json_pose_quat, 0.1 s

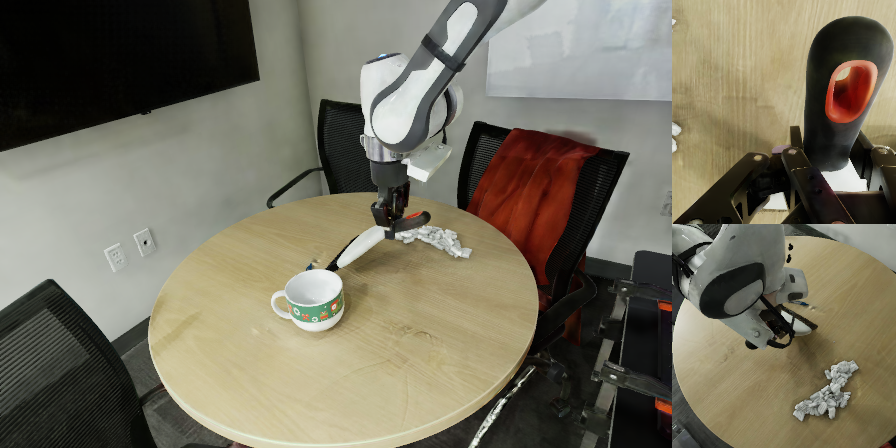R 620 -64 154, -2 -2 -100, -5 100 -2, 38. Camera 267 577 581, 55 -69 -48, -81 -57 -11
{"arm": {"position": [0.620, -0.064, 0.154], "rotation": [0.010, 0.027, -1.000, 0.008], "gripper": 0.038}}

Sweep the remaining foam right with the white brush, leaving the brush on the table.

{"arm": {"position": [0.617, -0.061, 0.159], "rotation": [0.005, 0.023, -1.000, 0.001], "gripper": 0.000}}
